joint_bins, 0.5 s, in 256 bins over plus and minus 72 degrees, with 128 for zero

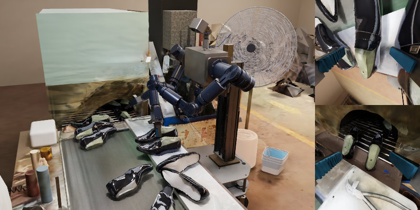R joints 132 -114 -111 -68 -59 103 69, 454 -280 96, 43 -69 -58, -85 -53 0, 92. L joints -125 -115 139 -71 10 133 -35, 427 256 96, 3 47 -88, -15 -87 -47, 92. Camera 948 1678 836, -32 -88 -34, -94 34 0

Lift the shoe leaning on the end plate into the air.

128 128 128 128 128 128 128 254 111 142 102 102 69 132 166 255
